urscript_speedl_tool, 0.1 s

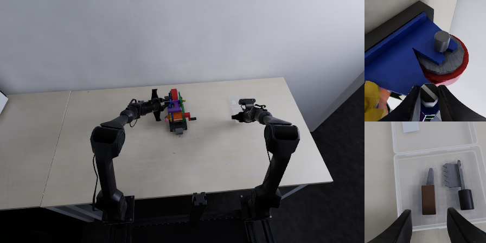R 334 964 643, -2 87 49, 100 0 4, 35. L -98 874 678, 57 54 62, -9 -71 70, 19. Camera 1005, -1 84 54, 100 1 0

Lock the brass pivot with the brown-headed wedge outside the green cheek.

speedl(in_tool([0.006, 0.000, 0.032, 0.00, 0.00, 0.00]), a=5) # right
rq_move(163) # right
speedl(in_tool([0.000, 0.000, 0.000, 0.00, 0.00, 0.00]), a=5) # left
rq_move(255) # left
